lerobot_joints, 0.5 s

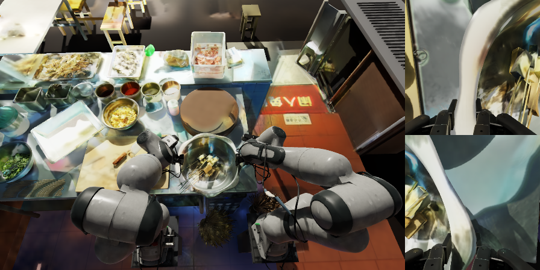R joints 28 -20 -15 -167 28 148 -8, 319 -172 143, -3 34 -94, -7 -94 -34, 35. L joints 13 -19 -30 -165 -53 144 30, 336 171 140, 4 -34 -94, -5 -94 34, 29. Camera -122 49 1249, 50 -1 -87, -3 -100 0
{"right_j1.pos": 28.0, "right_j2.pos": -19.9, "right_j3.pos": -15.4, "right_j4.pos": -167.2, "right_j5.pos": 28.2, "right_j6.pos": 147.5, "right_j7.pos": -7.9, "right_grip.pos": 40, "left_j1.pos": 12.6, "left_j2.pos": -19.1, "left_j3.pos": -29.9, "left_j4.pos": -164.7, "left_j5.pos": -52.7, "left_j6.pos": 143.8, "left_j7.pos": 29.9, "left_grip.pos": 33}

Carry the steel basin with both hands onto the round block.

{"right_j1.pos": 28.3, "right_j2.pos": -20.0, "right_j3.pos": -15.7, "right_j4.pos": -167.3, "right_j5.pos": 28.6, "right_j6.pos": 147.5, "right_j7.pos": -8.3, "right_grip.pos": 0, "left_j1.pos": 12.7, "left_j2.pos": -19.0, "left_j3.pos": -30.0, "left_j4.pos": -164.7, "left_j5.pos": -52.8, "left_j6.pos": 144.0, "left_j7.pos": 30.0, "left_grip.pos": 0}
